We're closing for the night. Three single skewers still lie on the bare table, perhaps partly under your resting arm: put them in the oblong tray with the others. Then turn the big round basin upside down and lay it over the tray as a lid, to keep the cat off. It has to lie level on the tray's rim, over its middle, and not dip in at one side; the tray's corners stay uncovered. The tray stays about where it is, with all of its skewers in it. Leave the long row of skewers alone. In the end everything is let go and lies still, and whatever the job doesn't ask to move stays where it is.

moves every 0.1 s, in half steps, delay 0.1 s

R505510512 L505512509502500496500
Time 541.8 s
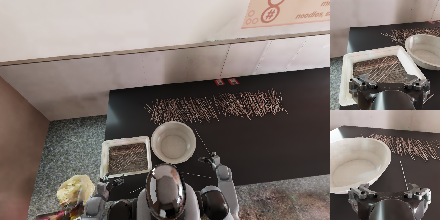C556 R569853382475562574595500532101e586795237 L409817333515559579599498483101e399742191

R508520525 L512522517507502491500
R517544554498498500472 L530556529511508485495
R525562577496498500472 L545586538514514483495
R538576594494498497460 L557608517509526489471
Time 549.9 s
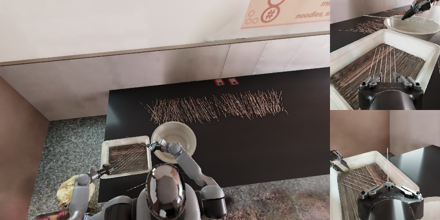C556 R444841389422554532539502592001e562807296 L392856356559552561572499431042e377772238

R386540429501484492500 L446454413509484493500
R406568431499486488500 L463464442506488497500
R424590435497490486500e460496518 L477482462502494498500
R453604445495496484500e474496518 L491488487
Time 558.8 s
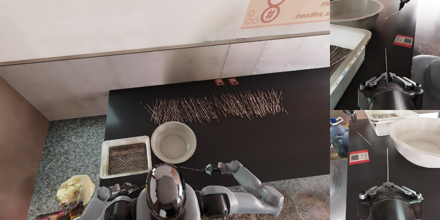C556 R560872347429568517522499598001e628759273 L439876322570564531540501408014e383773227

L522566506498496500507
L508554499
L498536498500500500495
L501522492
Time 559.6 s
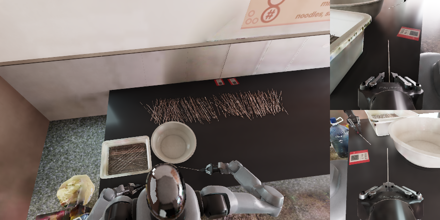C556 R560872347429568517522499598001e628759273 L442888324570563533542501409018e389782230

L499510492
L499510492
L499510492
L497510492
L497510492
L497510492
L497510492
L497510492
L497510492
L497510490
L497510492
L497508492
L497508492
L497508492498500502494
L497508492498500502494
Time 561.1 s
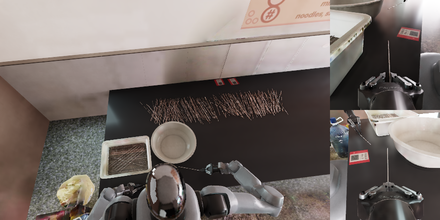C556 R560872347429568517522499598001e628759273 L442888324570564533542501409013e389782230

L497508492498500502487
L497508492498500502490
L499506492
L499506492
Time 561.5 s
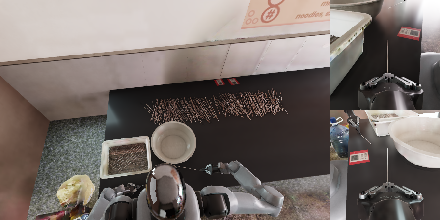C556 R560872347429568517522499598001e628759273 L442888324569564533542501409001e389782230

L499506492
L499506492
L499506492
L499506492
L499506492
L499506492
L499506492
L499506492
L499506492
L499506492
L499506492
L499506492
L499506492
L499506492
L499506492
L499506492
L499506492
L498502496
L500496500
L500486500
L500474498
L502438502
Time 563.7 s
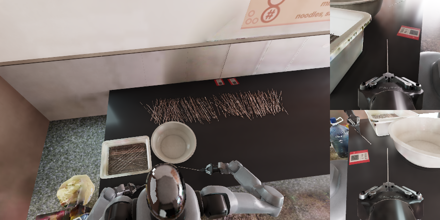C556 R560872347429568517522499598001e628759273 L441888323568566531542499409001e387780229

L505408509
L507414513504502496499
L511430511504502496499
L509460507
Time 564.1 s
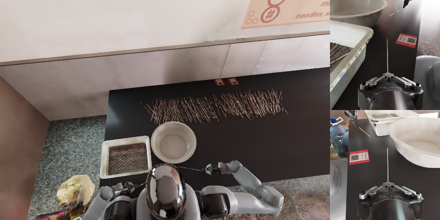C556 R560872347429568517522499598001e628759273 L441874323569565531542499409001e383774226

L507480507
L505490507
L505490507
L505490507
L505490507
L503492506
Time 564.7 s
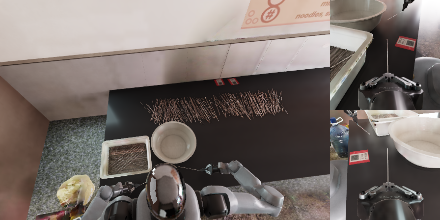C556 R560872347429568517522499598001e628759273 L442872323569565532542500409001e382772226

L502494504
L502496502
hold
hold
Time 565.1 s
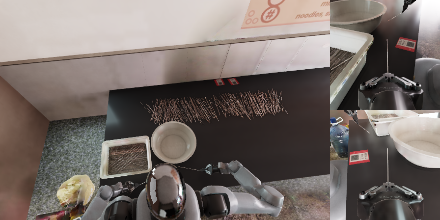C556 R560872347429568517522499598001e628759273 L442871324569564532542500409001e382772226

hold
R484498499498498502500 L495486506500504498499
R468496495 L493474509500506496499
R428486495497498508500 L481444528503512492499
R396480491495496512500 L477418536501520490499
R372472496497498514500 L448420568504512496499
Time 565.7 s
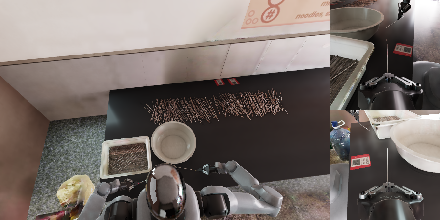C556 R548870346426566514521503598001e627762273 L440860328576560525533498405001e378770231

R365464502497500514500 L434432584504504500499
R363460508497502514500 L423460593502494504499
R364456514497504512500 L416480605503484508499
R364458518497506510500e458564500 L417508599501478506499
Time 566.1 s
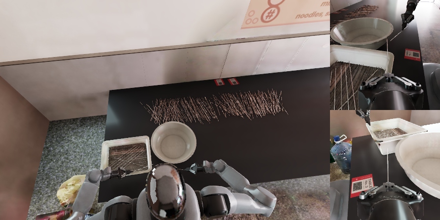C556 R521863347421560514523508597001e621771274 L425849348574561530535502407001e375771242

R361460522497506510500e448572501 L421524593500474504499
R363462528497506510500 L430560580494470503499
R367466532497506506500 L439582573494468501499
R365468530498506504500 L459592553494472499499
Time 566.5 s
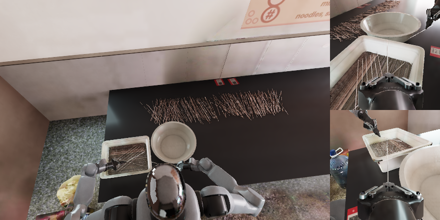C556 R494856352419556516527513595001e610785277 L411857367565562543553503415001e378778251

R363468530500504504500 L468590537492476501499
R363470530 L480564524494484501499
R365470530502502504500 L487542515496490502499
R367472528e400552539 L491522505498494500522
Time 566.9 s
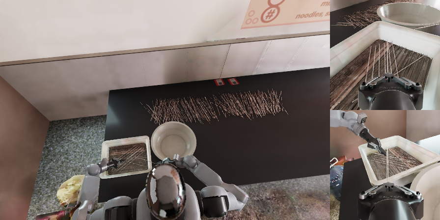C556 R466850358418554518529514595001e593797284 L406870374559564549563501423001e383785256

R367476524 L500512498498498500522
R363480526504500498500 L495494491500498498516
R365486526506500497500 L489478485502498496505
R375514527507500493500 L467454463507494491509
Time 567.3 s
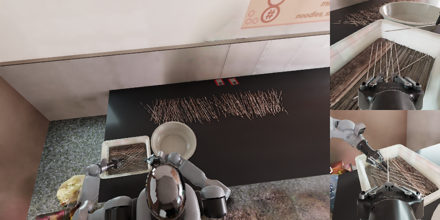C556 R438845363418554519530511595001e572805294 L405869372559563551565500424021e383784252

R385542532507500489500 L451436443509490487509
R420584537504500482500e416490565 L435444416509486487521
R450610542504502478500e430482564 L436444408511484487517
R482608539504504478500 L438456404507484491511
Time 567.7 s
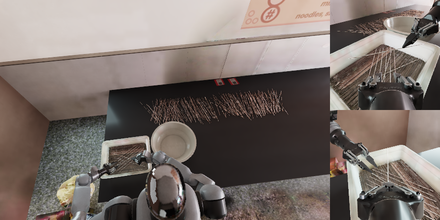C556 R420859371424561523532504595001e554805303 L393856356560552561572499431042e380776238

R490588523502504482500 L442456412507486493500
R501558516501504488500 L459466440506490497500
R501534510501502492500e493488528 L473482461502492498500
R501518506502500496522e505486531 L491488485
